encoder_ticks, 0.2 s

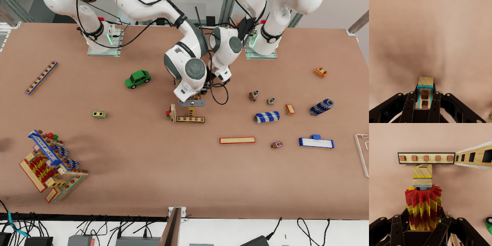R joints 61 48 -13 -74 21 110 42, 398 58 113, -24 0 -97, -2 -100 0, 69. L joints -42 22 -17 -141 -71 174 -77, 280 120 19, -2 -31 -95, 100 -1 -2, 32. Camera 839 24 935, -32 0 -95, -1 100 0
2739,2589,1904,1211,2291,3299,2531,69,1573,2298,1856,445,1239,4026,1170,32

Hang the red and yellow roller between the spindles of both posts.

2739,2589,1904,1211,2291,3299,2531,30,1575,2296,1862,450,1248,4021,1165,0
